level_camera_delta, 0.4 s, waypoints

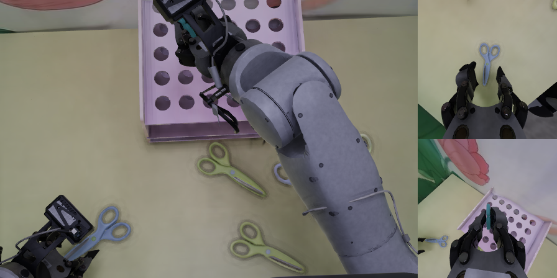R -38 781 380, -55 53 64, 76 1 65, 8. L -208 967 82, 38 80 47, 73 5 -69, 42. Camera 1037, 0 97 26, 100 0 0

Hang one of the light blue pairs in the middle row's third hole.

R501516507500501499492 L499516500486505506501
